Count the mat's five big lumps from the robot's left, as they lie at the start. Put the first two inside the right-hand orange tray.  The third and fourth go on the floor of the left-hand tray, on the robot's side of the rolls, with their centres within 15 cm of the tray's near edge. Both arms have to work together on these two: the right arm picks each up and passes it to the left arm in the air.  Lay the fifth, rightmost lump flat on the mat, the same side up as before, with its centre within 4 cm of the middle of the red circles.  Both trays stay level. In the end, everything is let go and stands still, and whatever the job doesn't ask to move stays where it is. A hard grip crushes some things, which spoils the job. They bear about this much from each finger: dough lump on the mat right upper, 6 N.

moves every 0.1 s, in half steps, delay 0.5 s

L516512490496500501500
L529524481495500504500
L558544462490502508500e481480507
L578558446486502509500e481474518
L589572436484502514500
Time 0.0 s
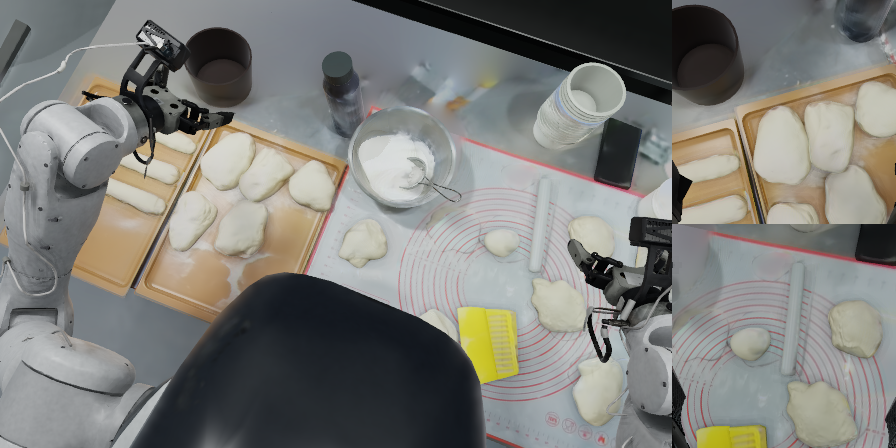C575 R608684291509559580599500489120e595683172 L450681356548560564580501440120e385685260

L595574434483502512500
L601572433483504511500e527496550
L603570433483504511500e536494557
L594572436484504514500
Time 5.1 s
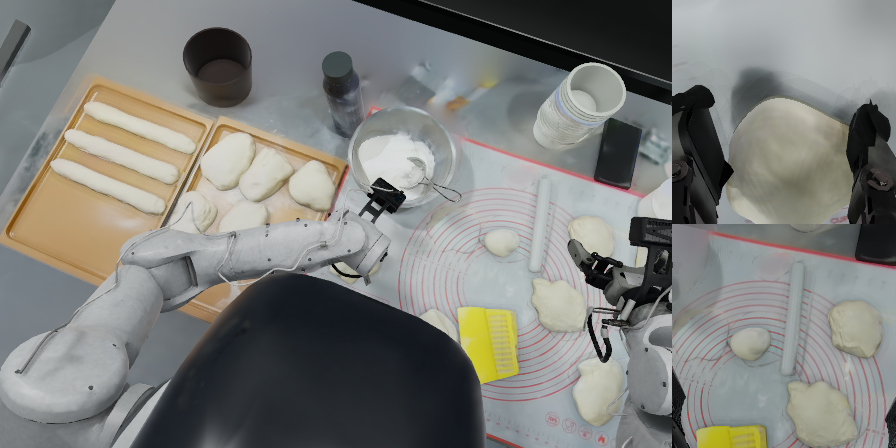C575 R608684291509559580599500489120e595683172 L519749306515596523579502439061e428689283

L500500500500500500500
L500490494501512497500
L471500498
L502496499
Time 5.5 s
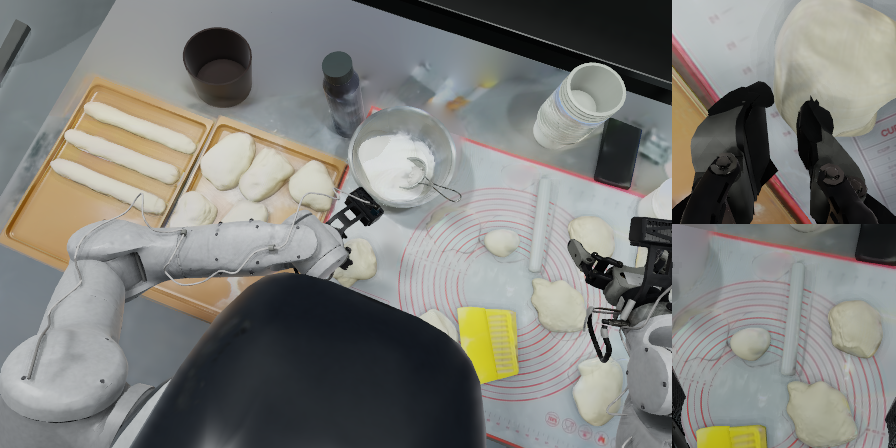C575 R608684291509559580599500489120e595683172 L499744299523596518559501419000e413685285

L502496499
L502496499
L510480498501502497532
L516466498501502497532
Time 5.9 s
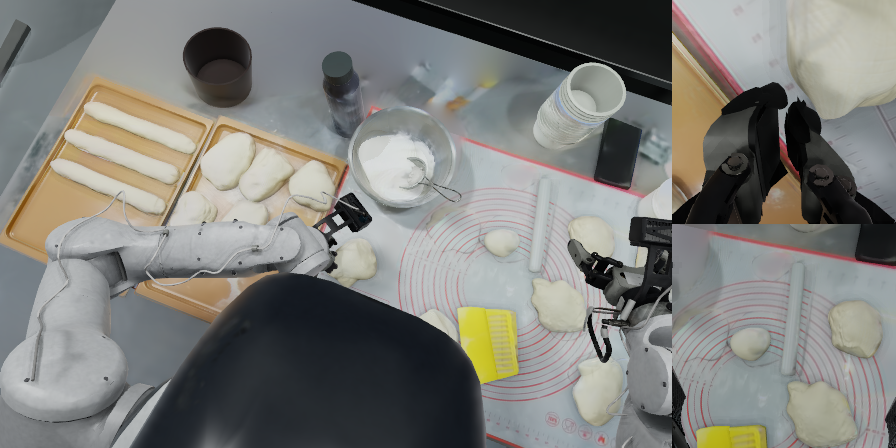C575 R608684291509559580599500489120e595683172 L499745299522596518559502419000e408683285

L549462493504510492540
L576464487506516487540e543484531
L569474485505516490540e539480532
L549482495506512494540
L527492499503506497540
L510496498501502497540
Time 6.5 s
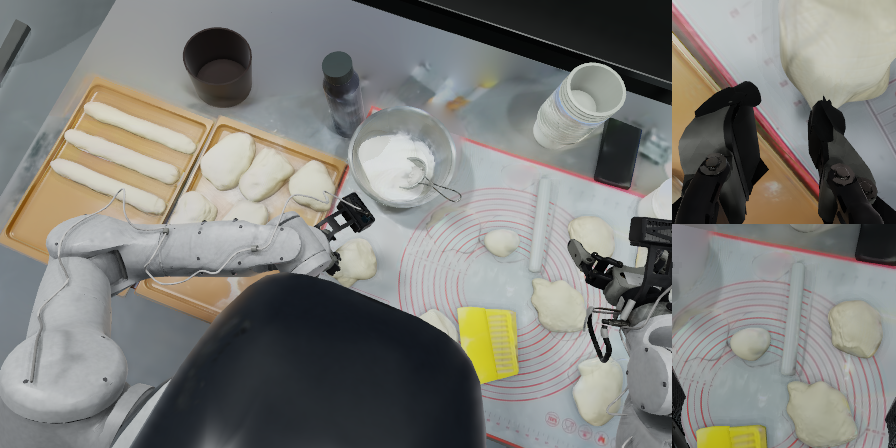C575 R608684291509559580599500489120e595683172 L503740298524595518557501418036e410682287

L501500502500500500525
L500500500500500500511
hold
hold
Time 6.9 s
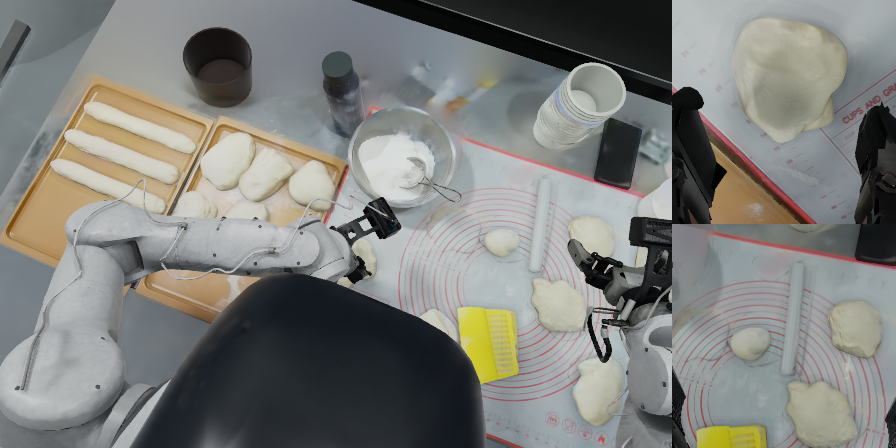C575 R608684291509559580599500489120e595683172 L514737296531593518550500413094e416680291

hold
L497510499496500508500
L495520498493502515500
L492544496485504529495
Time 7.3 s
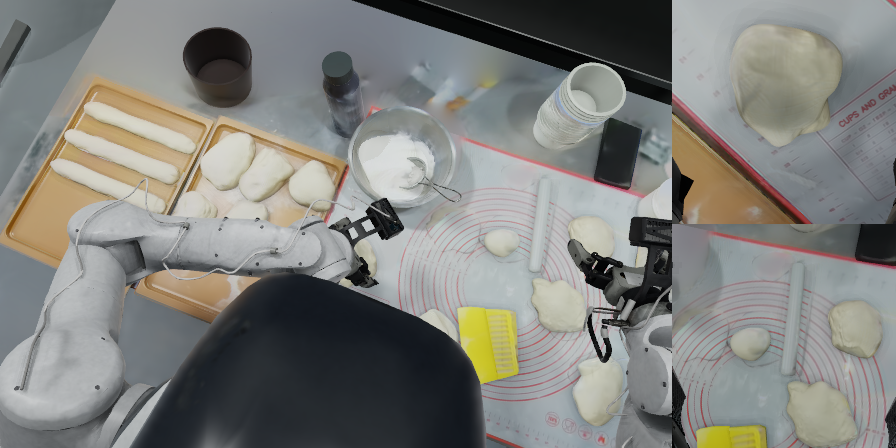C575 R608684291509559580599500489120e595683172 L514737296531593518549500413119e417680291

L488564496479502537495e570474530
L492568501487500528490e556476524
L496562512497500516492
L499548503498502505491
L499536498498500501494
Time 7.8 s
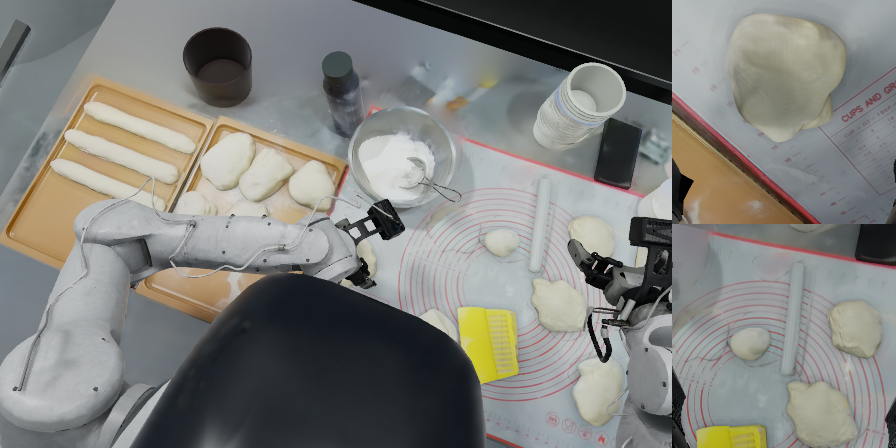C575 R608684291509559580599500489120e595683172 L512741295521597512548500412118e422680292

L499518498500500500482e505484513
L499508496500500500482e508474521
L498500507503502501482
L498500505503500501482
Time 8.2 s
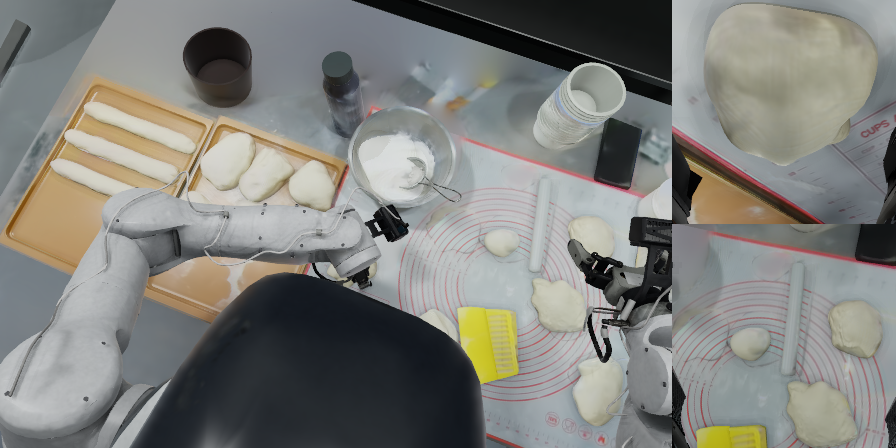C575 R608684291509559580599500489120e595683172 L511753295508600505548501412107e430677295

L501500502500500500482
L501500502500500500482
L500500500500500500491
L500488500500500500460
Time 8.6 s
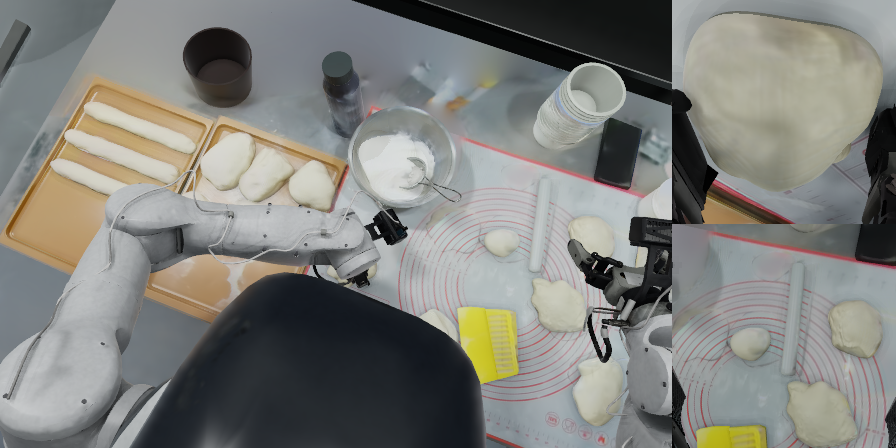C575 R608684291509559580599500489120e595683172 L511756295508600505548500412086e431676296

L500476500500500500460
L490452497499500498460
L482436496e477452530
L438448486502496499490e439448526
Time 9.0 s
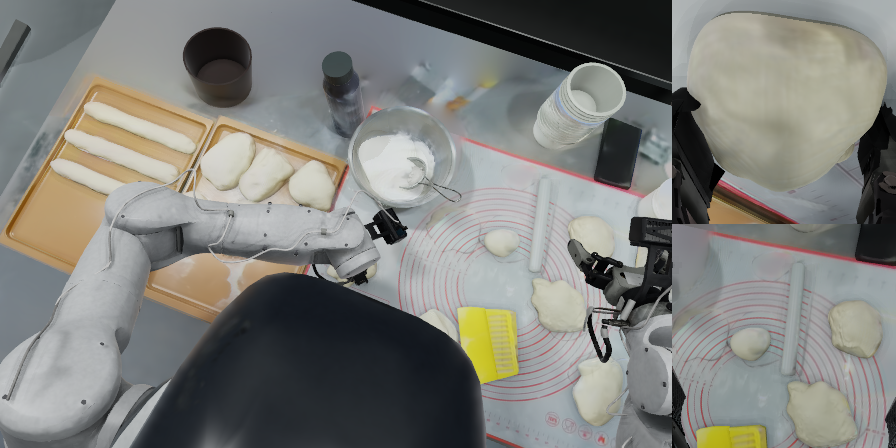C575 R608684291509559580599500489120e595683172 L511756295507600505548501412082e430675297

L397468480504496499490
L369490467500494500490
L367498463500494500490
L366500459498494501490
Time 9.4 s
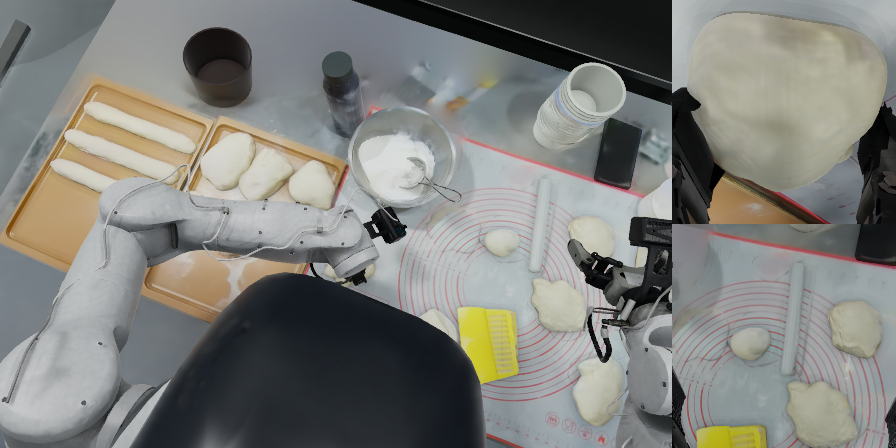C575 R608684291509559580599500489120e595683172 L509748293507600503549499413082e425672298

L365500457498494501490
L367506461498492501490
L370512460498492501490
L409534471
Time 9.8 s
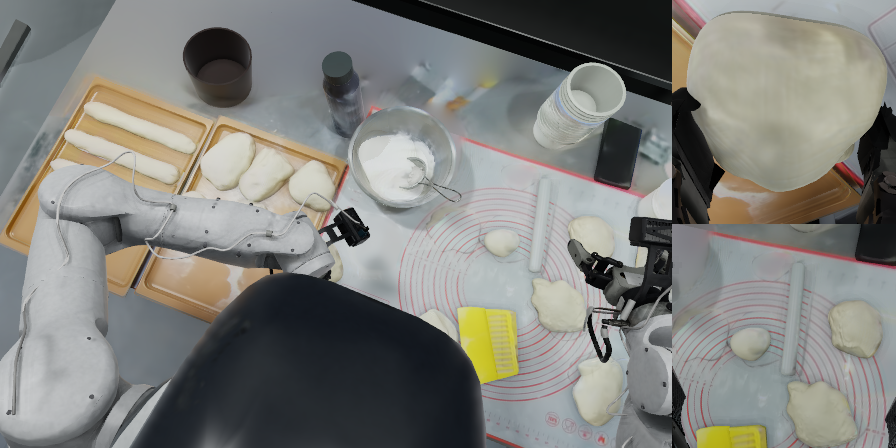C575 R608684291509559580599500489120e595683172 L486744289508600506553501415082e406664297

L448556479
L479552489
L487540494
L501520497
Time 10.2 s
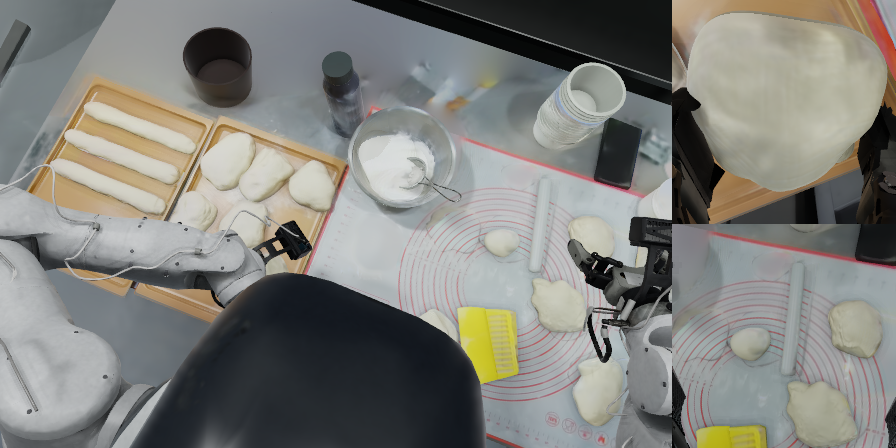C575 R608684291509559580599500489120e595683172 L460745283508599507557501418082e385658288

L501506497
hold
hold
L501500497500500500514
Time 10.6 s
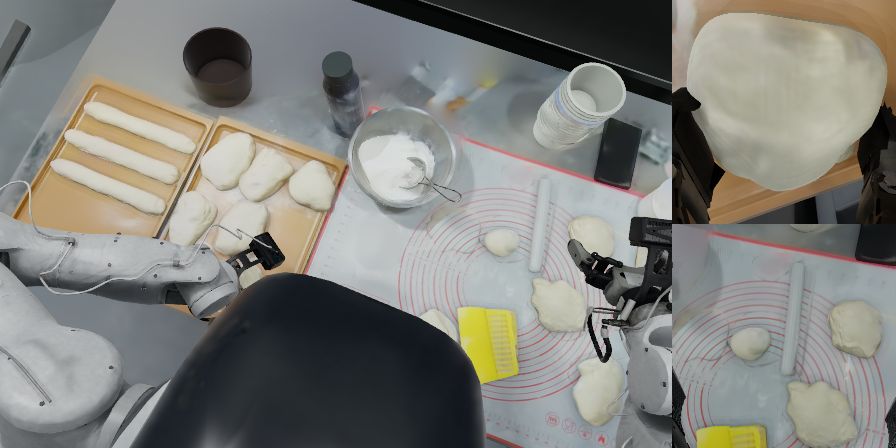C575 R608684291509559580599500489120e595683172 L453754281507600506558501418082e379656283

L502498499500500500512
L502476499500500500510
L499454498
L532434495501500496500
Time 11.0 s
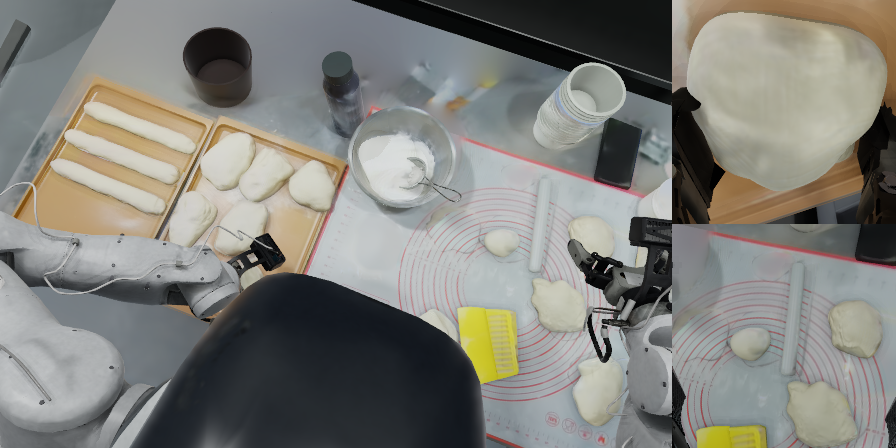C575 R608684291509559580599500489120e595683172 L453755280507600506558501418082e379657283

L565428487502500493500
L610450475504502488508
L633476469503502486508
L641490461503502484511e608586533
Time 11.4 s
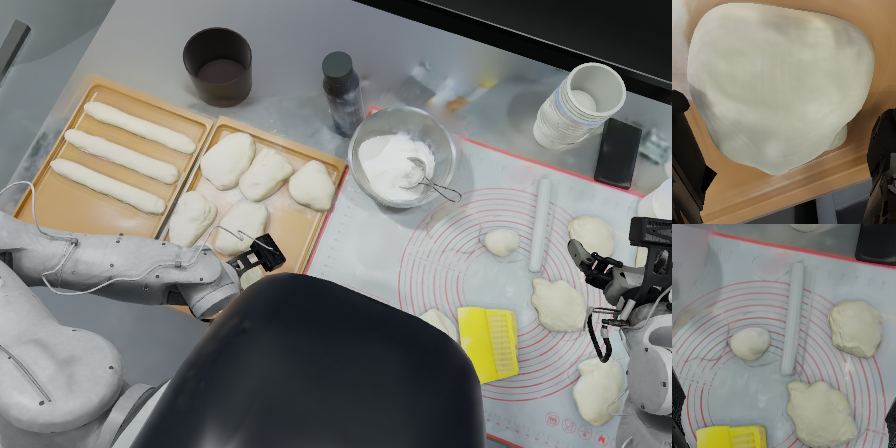C575 R608684291509559580599500489120e595683172 L453751280507600506558501418092e381657285

L638492465503502486507e612580521
L638492458499500485511
L639492462501500485508
L638492465502500487511
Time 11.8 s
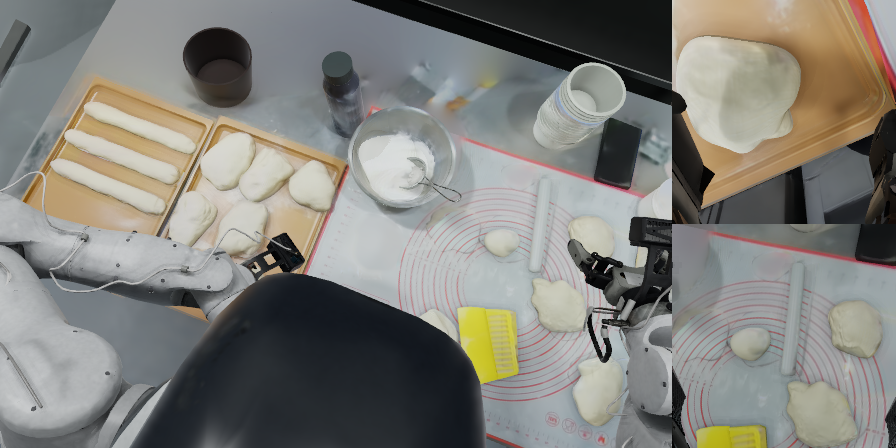C575 R608684291509559580599500489120e595683172 L472742275513599507558498418099e390662289

L636494457500500487507
L637494461502500487506
L634494460500500487500
L631492463500498489500
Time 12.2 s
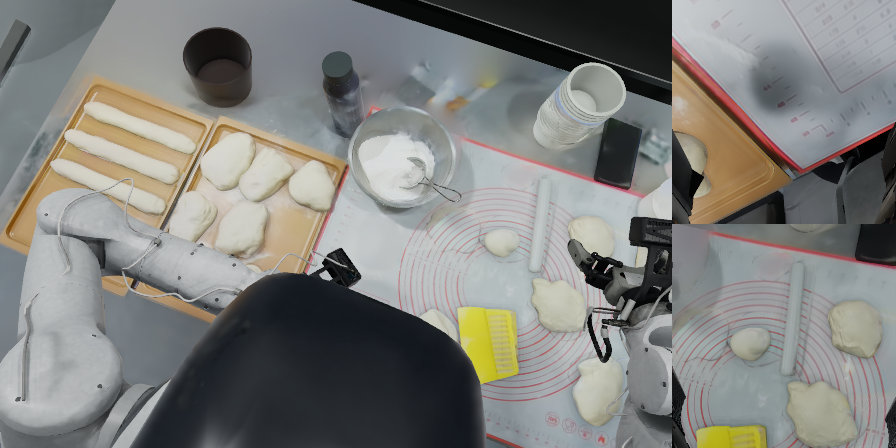C575 R608684291509559580599500489120e595683172 L500740269523597510557495418111e413677292

L626492467502498489500
L597496473501500491500
L568498482500500494500
L532502495
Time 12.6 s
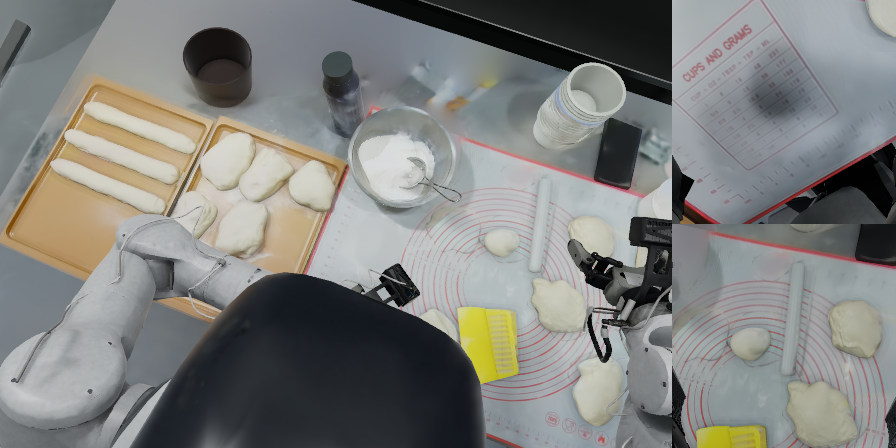C575 R608684291509559580599500489120e595683172 L527738261532594511555491417119e435687285

L510502498
L500502500
hold
hold
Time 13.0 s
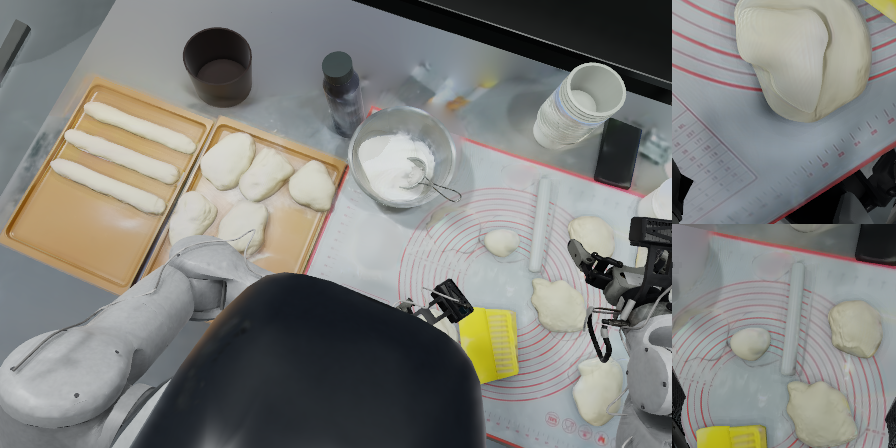C575 R608684291509559580599500489120e595683172 L547737256538591512555488417119e450690279

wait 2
L504512499498500511500
L508524497497500520500
L518544498494498536500
L521564494492498550500
L519570499494498536500
L510572503497498522500
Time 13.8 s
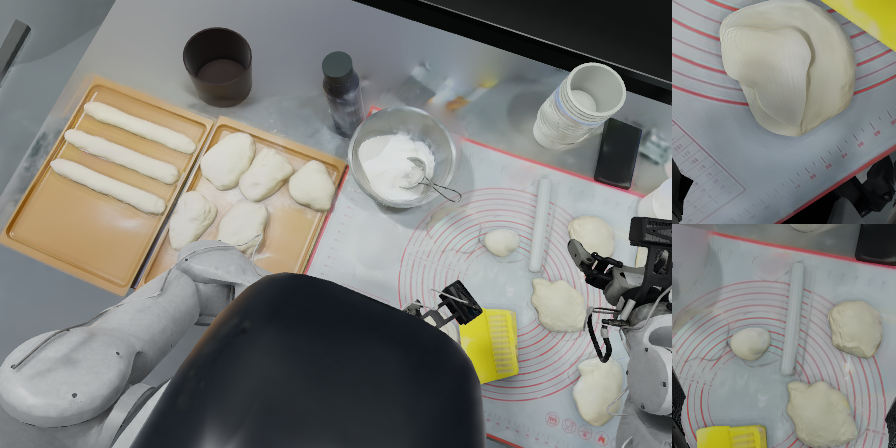C575 R608684291509559580599500489120e595683172 L548738255536593511556488418119e456688276

L499560503500498511500
L499538498
L497520499500500500494e502494506
L497508499500500500494e503490514
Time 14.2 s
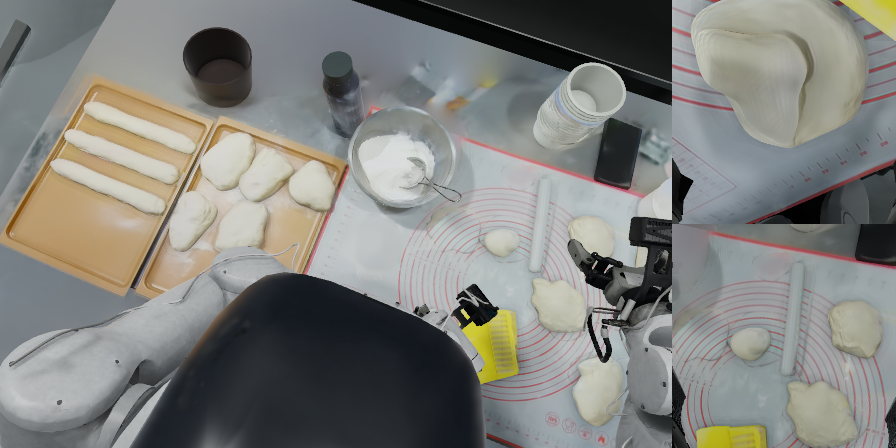C575 R608684291509559580599500489120e595683172 L552748253511599506557499418119e468684271

L499500509503500501488
L500502506502500499488
L500502506502500499488
L499504504502502499488
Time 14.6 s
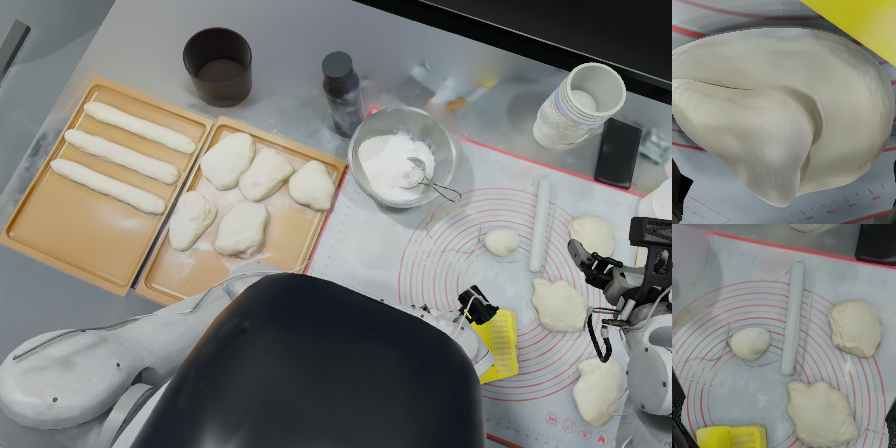C575 R608684291509559580599500489120e595683172 L552757253506600505558500419118e473684267

L497504503500502500488
L496502501500502500488
L496502501500502500488
L496504501500500500494
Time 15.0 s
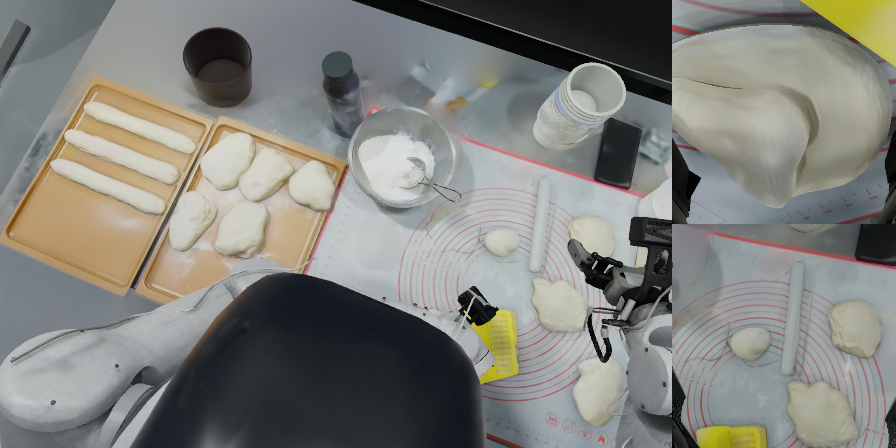C575 R608684291509559580599500489120e595683172 L552757253506600506559501419109e473683268

L496504501501500502494
L498504501501500502494
L498504501500500500504
L496504501
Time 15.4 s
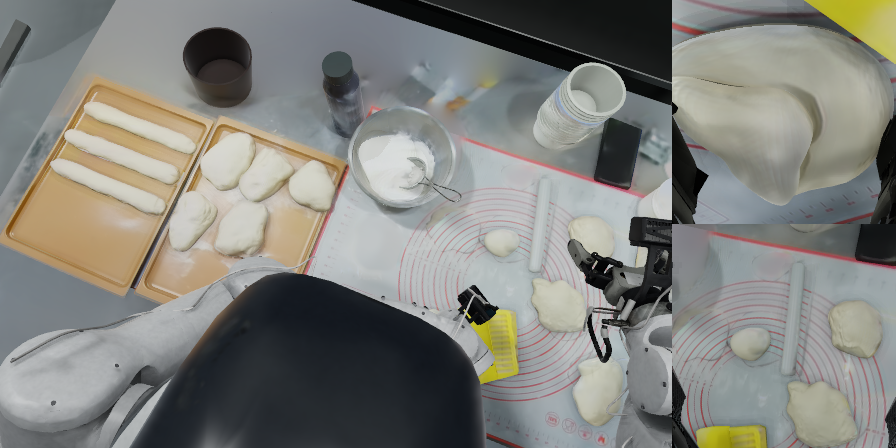C575 R608684291509559580599500489120e595683172 L552756254507600506558501419102e473683269

L498504501
L498504501
L498504501
L487502505
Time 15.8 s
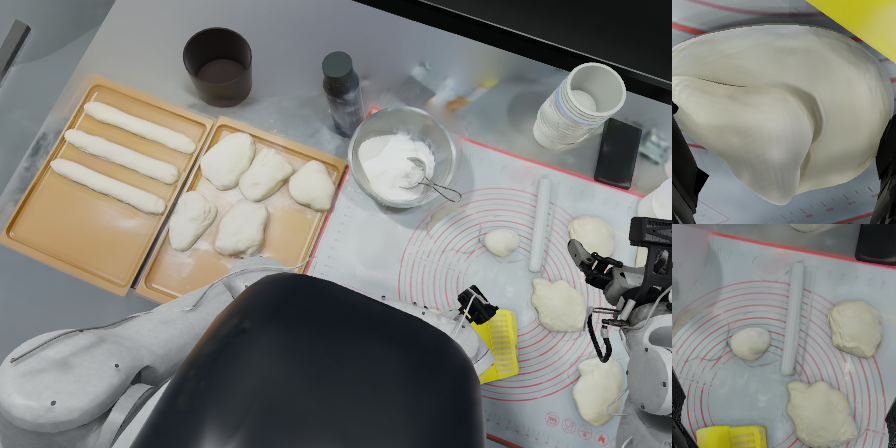C575 R608684291509559580599500489120e595683172 L552756254506600506558501419101e473683269

L477498506500498500500
L458498513501494502500
L447500517503494501500
L453502517503494501504
L461504516
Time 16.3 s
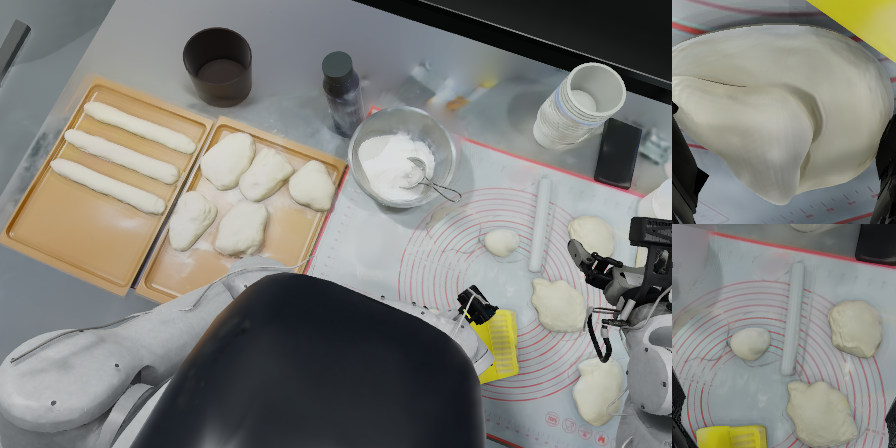C575 R608684291509559580599500489120e595683172 L552756254507600505558500419101e471683270

L476506511501498502523e485492524
L486506509501498502524e495488521
L497502510502500499517
L499500504
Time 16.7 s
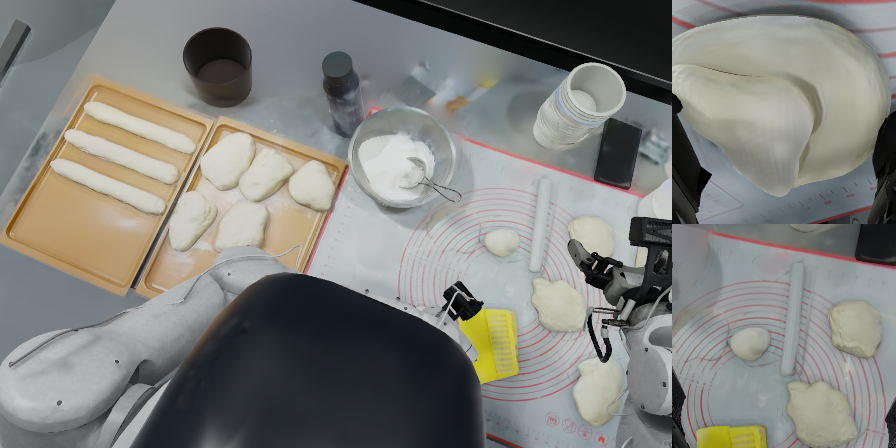C575 R608684291509559580599500489120e595683172 L544755256507600506562500421097e466684274

hold
hold
hold
hold
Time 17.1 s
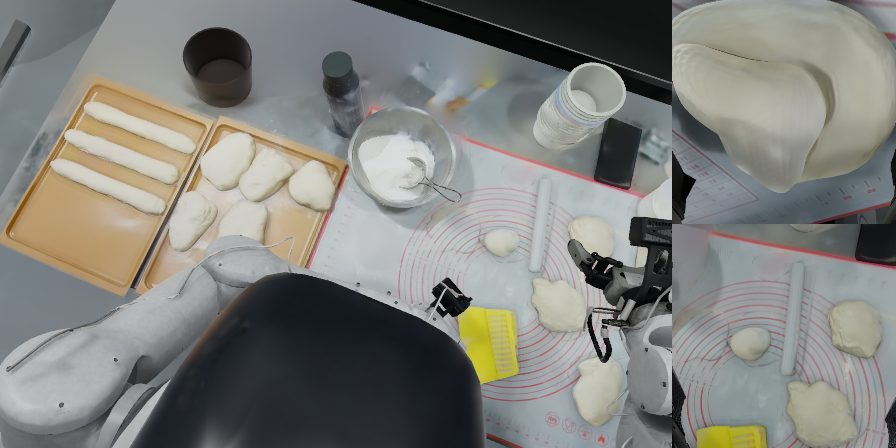C575 R608684291509559580599500489120e595683172 L541756257506600506563501422119e464684277

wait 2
L500478500500508500500
L500456500500514500500
L504434501501538496500
L504426501501558491500
L507446502502570487500e491450552
L511472500498574484500e488454549
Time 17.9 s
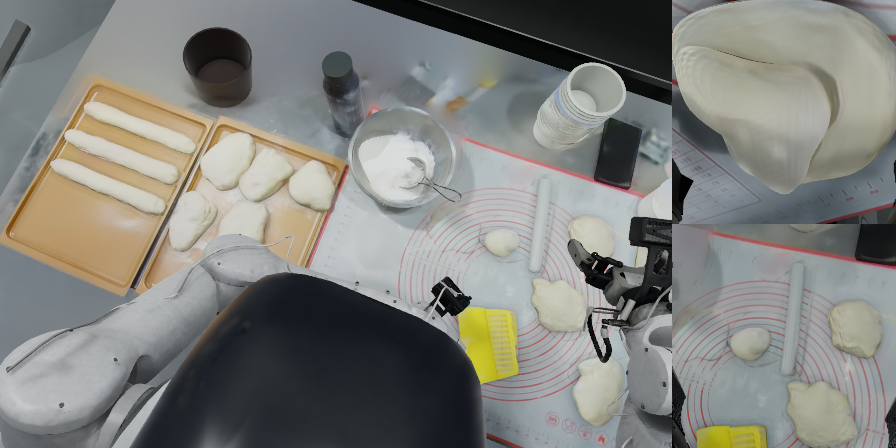C575 R608684291509559580599500489120e595683172 L541755257506600505561500421119e463682279

L508486505500576483500
L505486502500576483500
L506486498498578484500
L506486500498576484500e493460528
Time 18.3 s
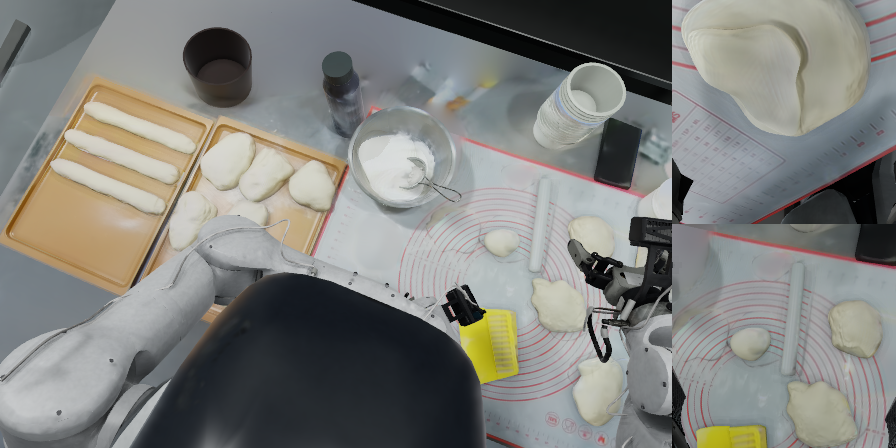C575 R608684291509559580599500489120e595683172 L542742255513599500528496404119e462677286

L507488502499572485500e497460527
L505488507501570485500
L505492507500552489500
L503496509502534493500
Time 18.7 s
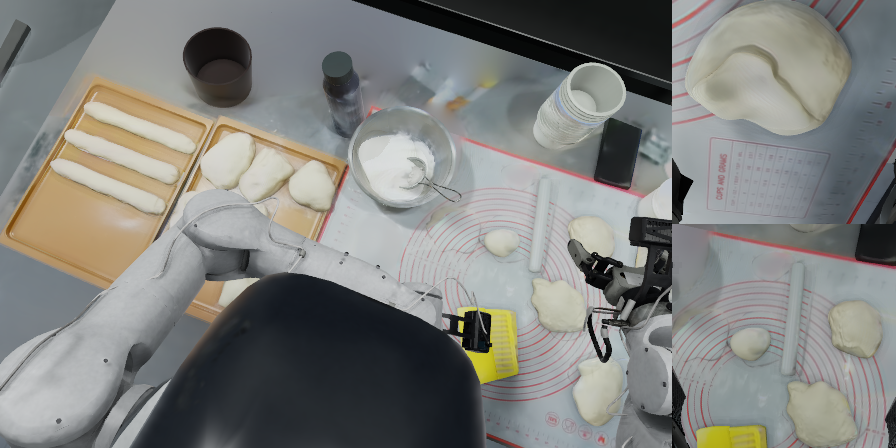C575 R608684291509559580599500489120e595683172 L544740255523597488470495405119e459670293

L504498505501516496500
hold
hold
hold
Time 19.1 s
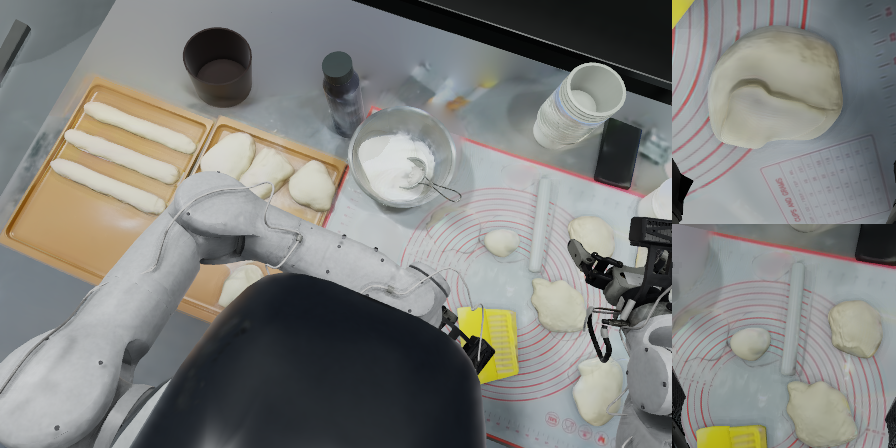C575 R608684291509559580599500489120e595683172 L545737254524594475429499430119e458664297

hold
hold
hold
hold
